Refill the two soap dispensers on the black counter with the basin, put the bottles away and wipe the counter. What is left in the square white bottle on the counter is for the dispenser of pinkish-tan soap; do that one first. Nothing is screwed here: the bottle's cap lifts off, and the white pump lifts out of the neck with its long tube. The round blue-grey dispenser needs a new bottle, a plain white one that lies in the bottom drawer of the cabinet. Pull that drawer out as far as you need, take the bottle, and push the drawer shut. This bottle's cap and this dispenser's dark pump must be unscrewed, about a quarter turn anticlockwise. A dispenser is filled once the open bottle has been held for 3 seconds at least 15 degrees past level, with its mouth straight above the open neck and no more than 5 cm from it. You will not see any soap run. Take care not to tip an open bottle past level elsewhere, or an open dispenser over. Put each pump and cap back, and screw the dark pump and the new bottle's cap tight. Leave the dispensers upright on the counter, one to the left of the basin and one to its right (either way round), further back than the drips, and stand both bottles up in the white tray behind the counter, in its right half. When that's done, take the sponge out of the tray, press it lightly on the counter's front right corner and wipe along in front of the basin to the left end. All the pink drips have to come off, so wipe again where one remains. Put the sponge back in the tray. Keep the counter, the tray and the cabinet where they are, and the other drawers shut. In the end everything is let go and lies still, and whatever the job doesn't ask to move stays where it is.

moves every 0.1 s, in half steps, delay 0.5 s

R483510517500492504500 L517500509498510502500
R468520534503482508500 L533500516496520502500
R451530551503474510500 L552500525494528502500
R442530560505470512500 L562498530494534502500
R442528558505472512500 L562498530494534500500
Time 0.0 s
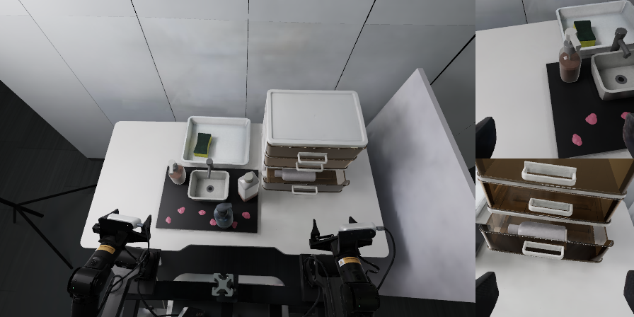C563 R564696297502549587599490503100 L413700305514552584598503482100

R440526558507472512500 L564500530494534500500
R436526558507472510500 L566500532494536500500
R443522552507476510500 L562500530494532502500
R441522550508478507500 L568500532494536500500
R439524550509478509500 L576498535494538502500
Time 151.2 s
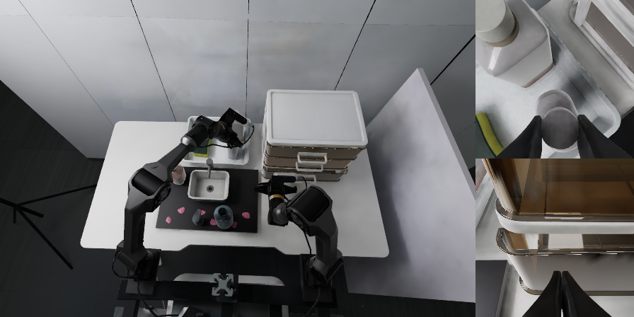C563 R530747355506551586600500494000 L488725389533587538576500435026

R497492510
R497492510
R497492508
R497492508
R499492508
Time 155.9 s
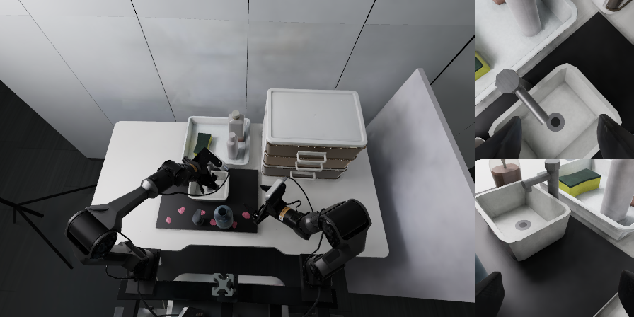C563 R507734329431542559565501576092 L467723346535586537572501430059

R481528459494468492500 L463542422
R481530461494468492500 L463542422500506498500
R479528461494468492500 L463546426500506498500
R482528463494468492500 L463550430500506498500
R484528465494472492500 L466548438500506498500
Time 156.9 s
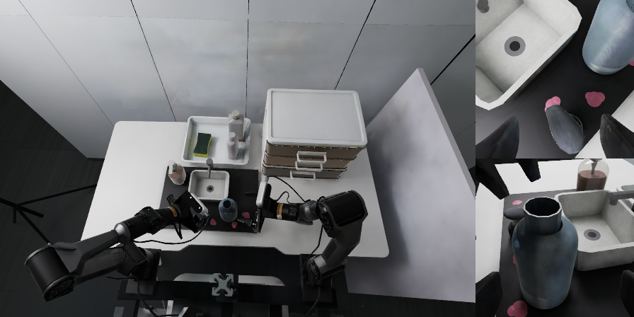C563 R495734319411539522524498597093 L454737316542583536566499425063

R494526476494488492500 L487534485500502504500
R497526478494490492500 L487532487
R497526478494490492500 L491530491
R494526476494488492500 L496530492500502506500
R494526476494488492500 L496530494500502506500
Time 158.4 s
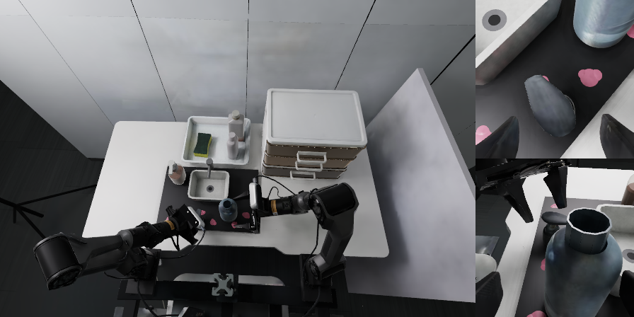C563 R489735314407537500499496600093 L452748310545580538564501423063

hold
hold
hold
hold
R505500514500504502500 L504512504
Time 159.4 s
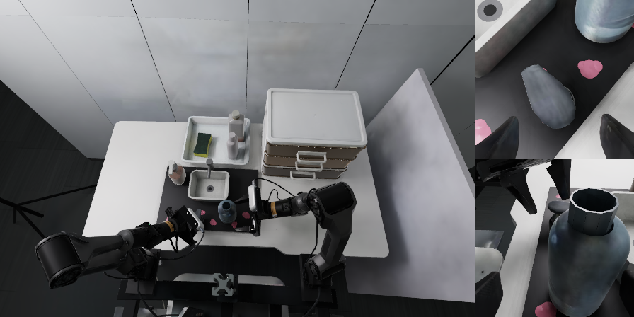C563 R490738312409541498498500600093 L451749309544582537563500423063

R475500514502502506494 L519508515
R469498512504500506500 L517500513
R469496512506500506500 L513496511
R469496512506500506500 L511494509
R475494512506500506500 L511494509
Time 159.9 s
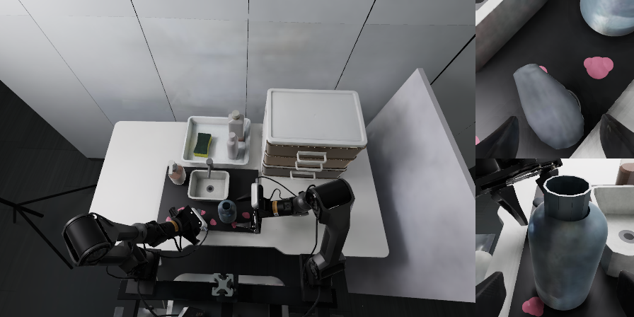C563 R491741316408540504505502600085 L452756311542583535563501423063

R477494512506500506500 L510494507
R477494512504500506500 L508496507
R475494512504500506500 L506498504
R475494512504500506500
R479492511504500506500
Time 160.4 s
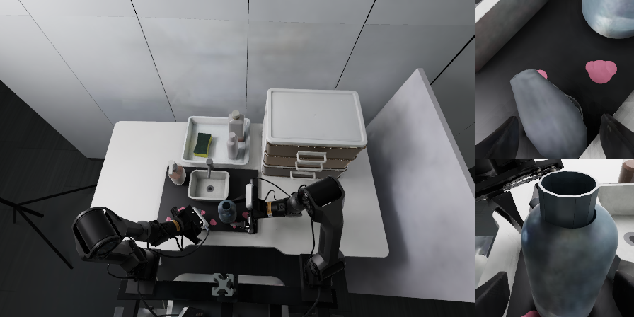C563 R486743316408539504506502600082 L453758312543583536563501423063

R485490511504500506500 L500500500500500500460
R491490511506500506500 L500500500500500502460
R493488510506498506500 L500500500500500502460
R493488508506498506500 L498500500500500502464
R492490506504498506500 L496502498498500502464
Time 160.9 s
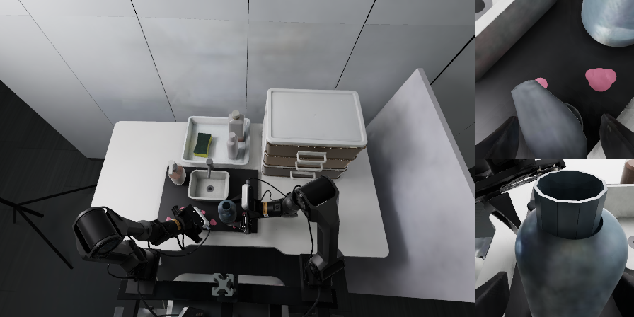C563 R483744316408539505506502600082 L454757313544582537563501423063

R496492504 L498502496498500502464
R498496502 L498502498
hold
R500500500500500500460
R500500498500500500460
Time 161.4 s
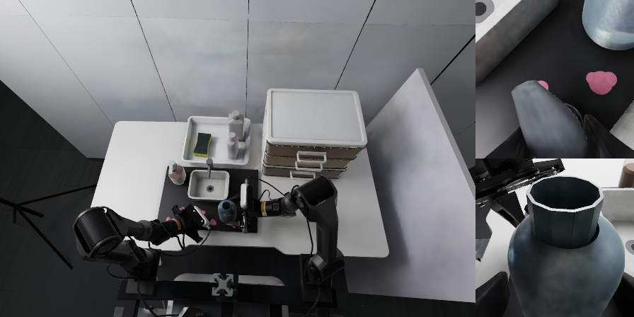C563 R482744317408538505506501600082 L455757313544582537564501423037

R500500498500500500460
R500500500500500498460
R502500500500500498460
R502502500500500500460
hold
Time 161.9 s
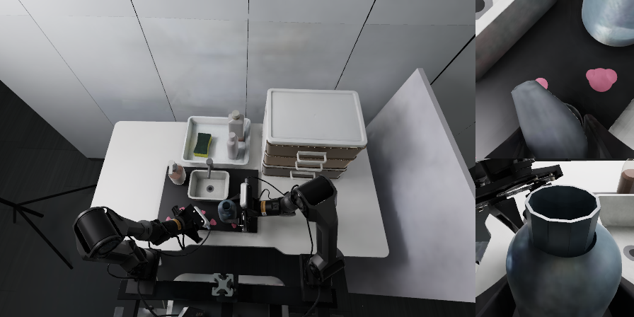C563 R481743318407537505506500600067 L454757313543583536564501423037

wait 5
L500482500
L500464500
L506438502498496498490
L510424501494494496490
L524406502488488495490
L534396502484482495490
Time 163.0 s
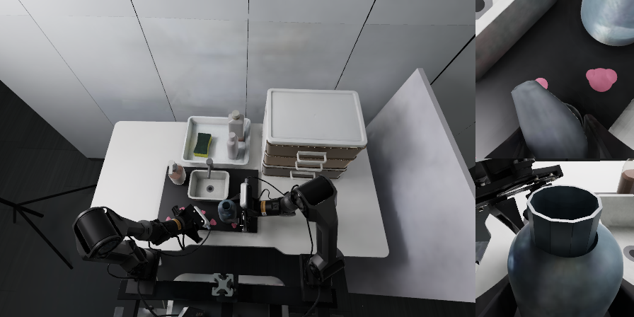C563 R481743318407537505506500600066 L454757313543583536564501423037

L544388505486474497490
L551384507488470501490
L561396510492466503490
L567406512496462504490
L561448512501466508490
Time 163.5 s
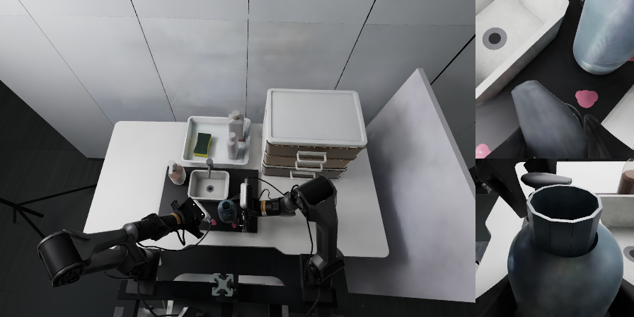C563 R481743318407536505505499600066 L458742314545582535566496425037

L549480513505472510490
L537502512507478510490
L529506510506482508490
L523504509504488506490
L518506507504492504490
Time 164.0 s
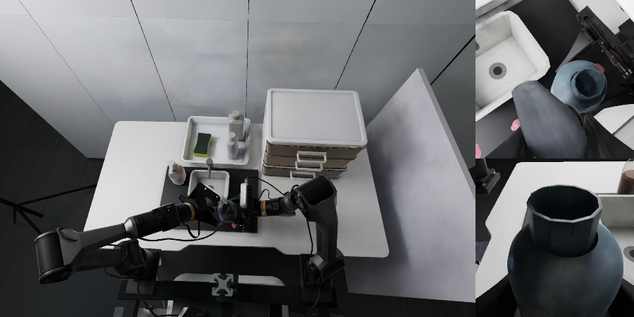C563 R481743318407536505505499600066 L472719316538584539580491441037

L516510505504494504490
L516512505506494504490
L516512505506494504490
L516510505506494504490
L512508503504494504490
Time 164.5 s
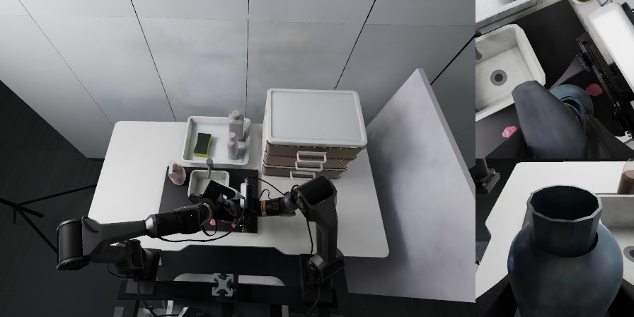C563 R481743318407536505505499600066 L479717318529584546588496452037

L508506501
L504504502
hold
hold
hold
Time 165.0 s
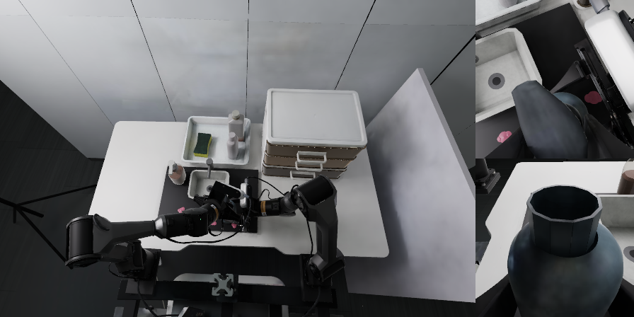C563 R481743318407536505505499600066 L482719319525583550590499456037

hold
hold
hold
hold
hold
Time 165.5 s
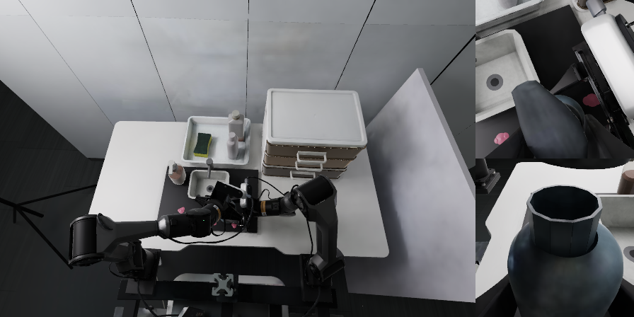C563 R481743318407536505505499600066 L483719319525583550590499457037

L498506496
L496512494
L496518494502500502490
L492524495
L494522496
L496518496
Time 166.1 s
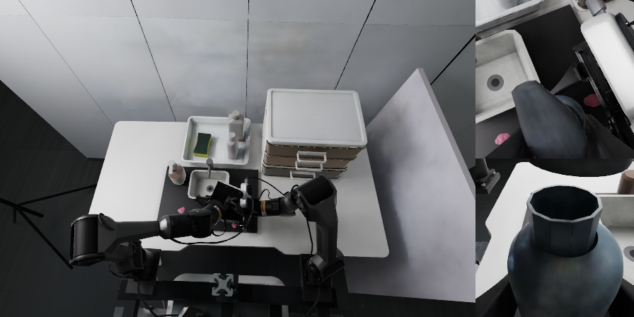C563 R481743318407536505505499600066 L483720319524583551590500457037

L500516496
L500516496
L500516496
L502516496
L502516496
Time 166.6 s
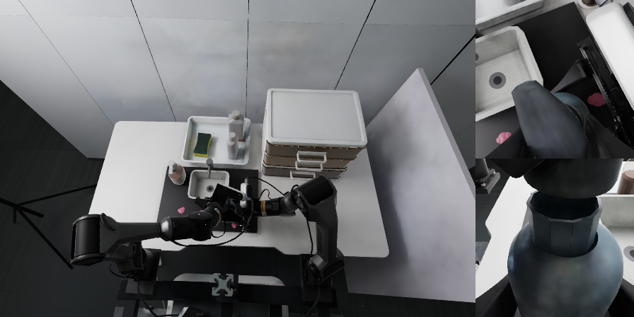C563 R481743318407536505505499600066 L482722319522582552591502458037

L502518498
L500522498
L500524498
L498524500
L498524500
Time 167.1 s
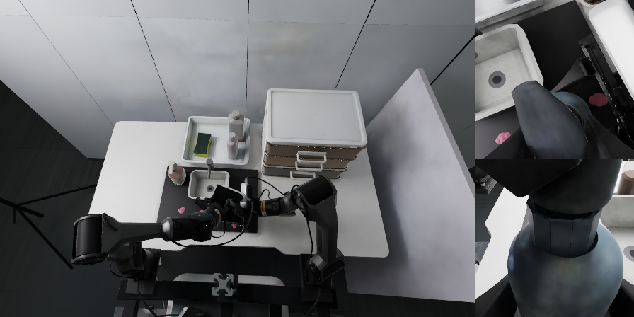C563 R481743318407536505505500600066 L482723319523582553591502458037

L498518500
L498520500
L498520500
L498520500
L498516500
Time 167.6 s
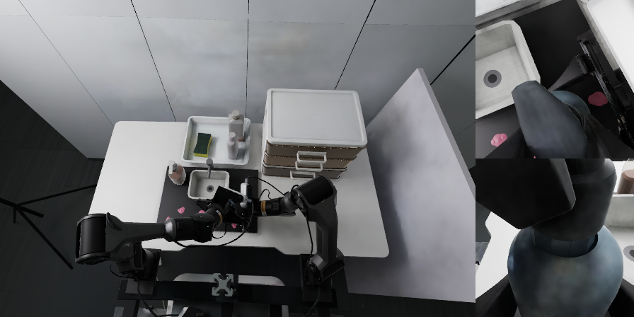C563 R481743318407536505506500600066 L483726319523582552591502458037

L498510500
L498508500
L498508500
L498508500
L498508500
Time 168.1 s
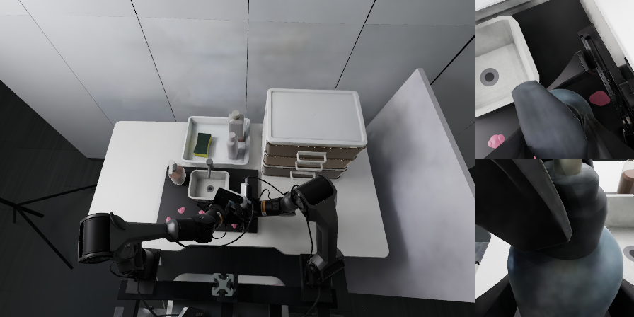C563 R481743318407536505506500600066 L483729319523582552591502458037

L498508498
L498508498
L498508498498508500490
L500508498498516500490
L500508496498524500490
L500508496498528500490
L500506496498528500490
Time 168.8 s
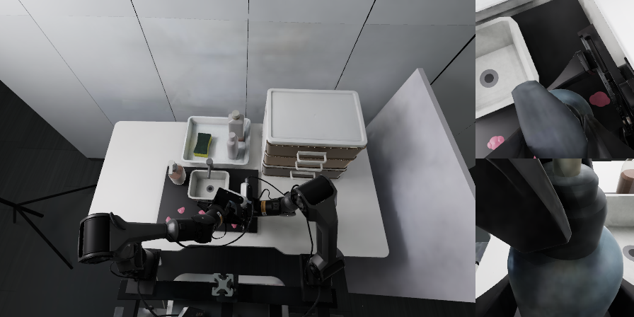C563 R481743318407536506506500600066 L483729319523582553591502458037

L500506496498528500490
L500504496498528500490
L500504496498528500490
L500504496498528500490
L500504496498528500490
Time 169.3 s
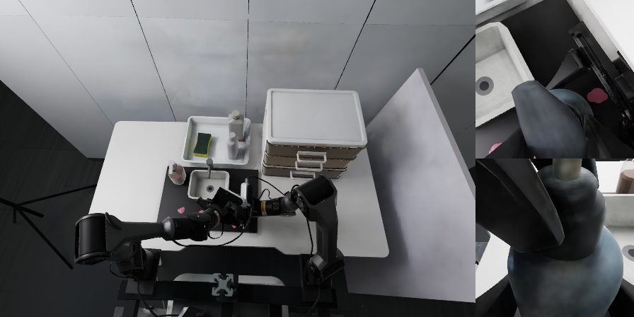C563 R481743318407536506506500600066 L483729319529582549585502447037

L500504496498530500490
L500504496498534500490
L500504496500536500490
L500504496500538500490
L498504496500538500490
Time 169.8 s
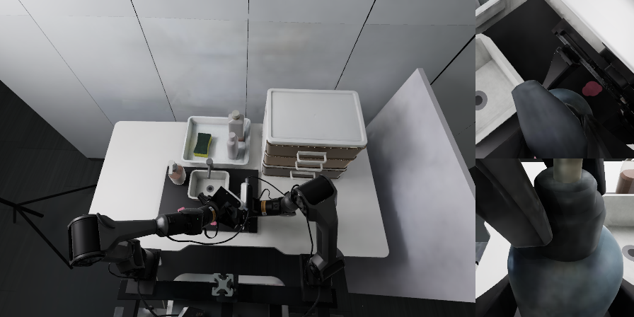C563 R481743318407536506506500600066 L483729319538582543573502432037

L498504496500536500490
L498504496500538500490
L498504496500538500490
L498504494498544502490
L498504494498546502490
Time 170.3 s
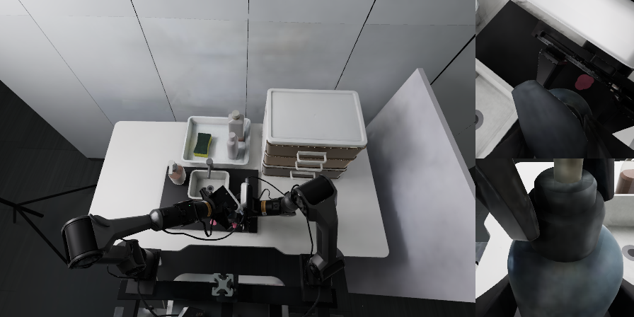C563 R482743318407536506506500600066 L484729319546583532555501417037

L498504494498550502490
L498502494498552500490
L498502494498554500490
L498502494498556500490
L498502494500556500490
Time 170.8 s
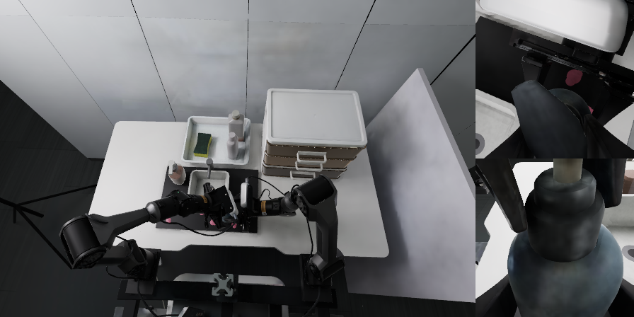C563 R481743318407536506506500600066 L484729318553582519531502405037

L498502494500556500490
L498502494500556500490
L498502496502556500490
L498502496502554500490
L498502496504554500490
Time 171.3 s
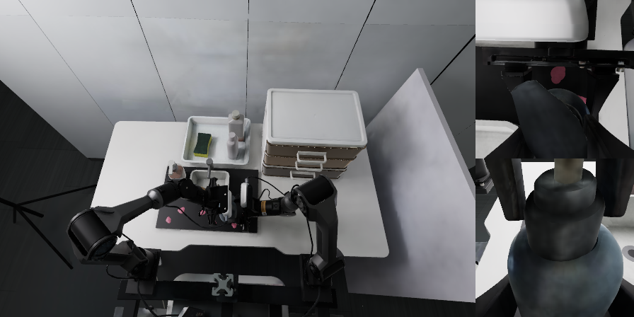C563 R481743318407536506506499600066 L484729318556583498497500400037

L498500498504546500490
L500500500500500500490
R500500494504496498490 L500500500500500500490
R500500494504496498490
R500500496
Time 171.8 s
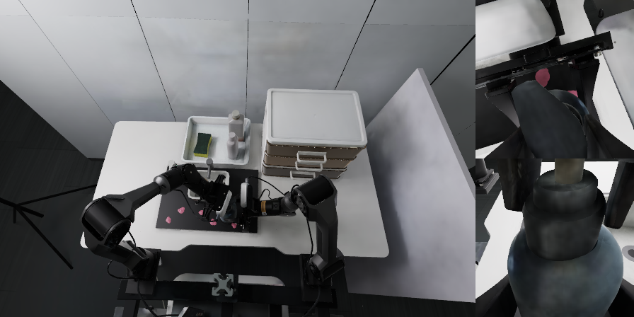C563 R481743318407536506507500600066 L484729318553582479465498406037

R500500496
R498500496502498500516
R498500496502498500516
R500500496502498500514
R500494506
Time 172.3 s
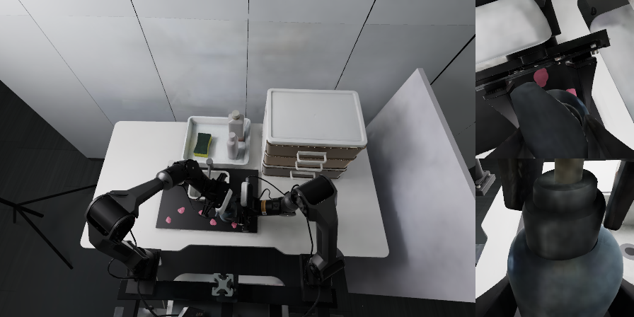C563 R482743319407536507508501600066 L484729318551583476461497408037

R501494508494506502500
R501494508494506502500
R501494508496504502500
R500494506
R500494506
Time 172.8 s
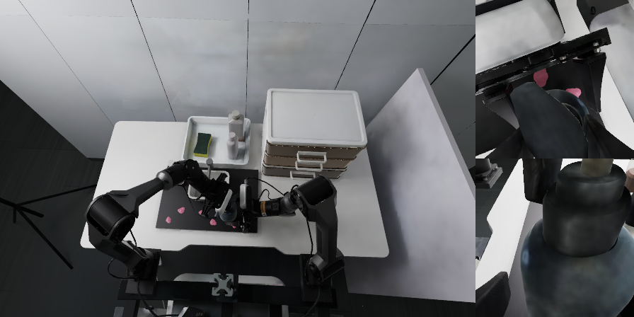C563 R481744317408538504504498600081 L484729318551583475461497408037

R520486505
R542480503
R560476500 L506476500498498500490
R566474498 L510454499498496498490
R572474497500502500500 L535442512496482496490
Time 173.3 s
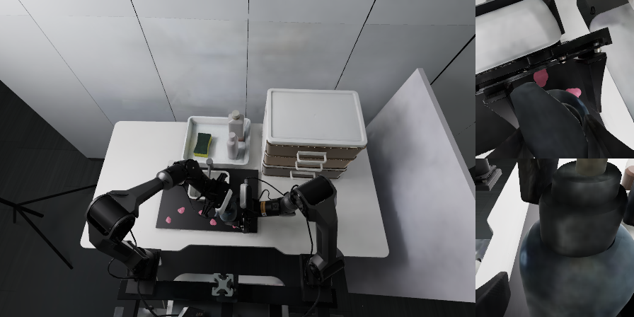C563 R481744317408538504505500600081 L484729318551583475461497408037

R576474499500504500500 L559436520496472492490
R552482499 L553446515497476490490
R556490504498510498500 L550464527499474492490
R567494514496520496500 L549478545504470494490
R577494519496524494500 L554480557504466494490
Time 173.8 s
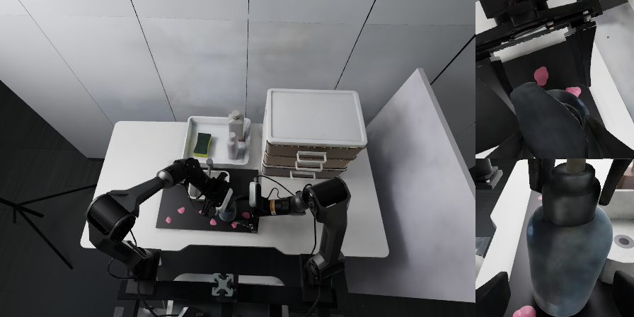C563 R491740318408538506506499600081 L484728319550583475462495408036

R582500523496528492500 L549484573508464494490
R584506525495532488500 L541488580510462495490
R572508522495528488500 L535488570510468495490
R572510523495530488500 L528488560510472495490
R578510525495532488500 L525484552510478493490
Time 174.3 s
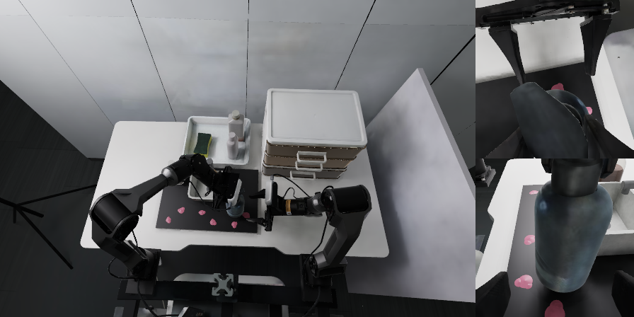C563 R504736319409539513514500599081 L492723324554582481477493403036

R568510522495528490500 L521482541508482494490
R570510522495530490500 L518478527508488494490
R574510523495530490500 L515476517506492494490
R568510522495528490500 L513474511505496492490
R559510520495524490500 L515474509505496492490
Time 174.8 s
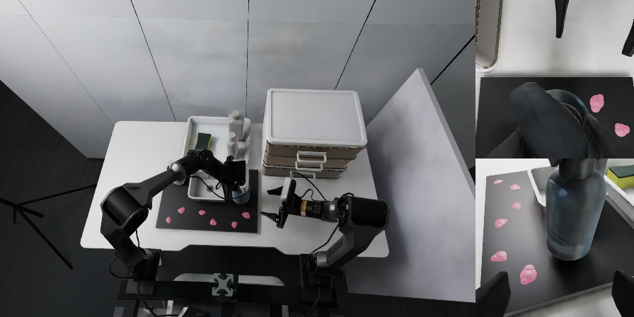C563 R520736324416545531535502594081 L497725337554584495497497400036

R551508517496522492500 L512474507505496492490
R547508517497520492500 L512474507505496492490
R541506513498516494500 L512474507506498494490
R535506512498514494500 L510476503504498494490
R529506510498510496500 L508480501
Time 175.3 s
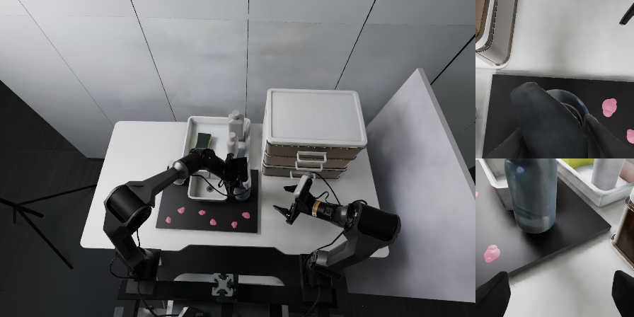C563 R533737329427550546554501584081 L498726340554584499502498400036

R527504510498510496500 L504488500
R525504510500508496500 L502496500
R525504512500508494500
R525502512500508494500
R523502513500508494500
